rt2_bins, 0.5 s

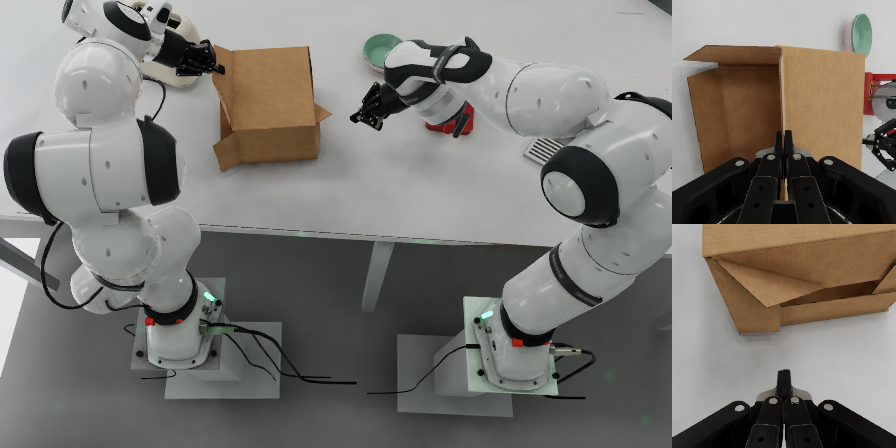R 433 5 99, 3 66 -75, 100 -4 1, 0. L 495 336 174, 24 -65 -73, 6 -74 67, 4. Camera -313 19 1129, 41 2 -91, 6 -100 1

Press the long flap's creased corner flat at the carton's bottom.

0 127 166 168 128 128 128 254 128 128 128 128 128 128 254
